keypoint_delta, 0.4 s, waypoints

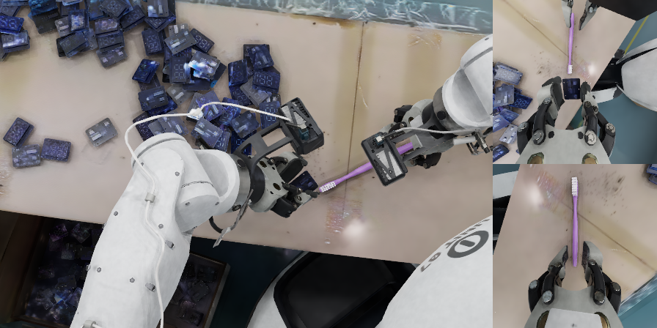R 224 966 201, -38 90 -19, -45 0 89, 26. L 80 917 142, 68 73 11, 47 -31 -83, 32. Camera 1009, 0 98 18, 100 0 0

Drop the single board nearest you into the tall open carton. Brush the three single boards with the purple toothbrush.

R511526504502500496499500505 L500500500486510526515489474
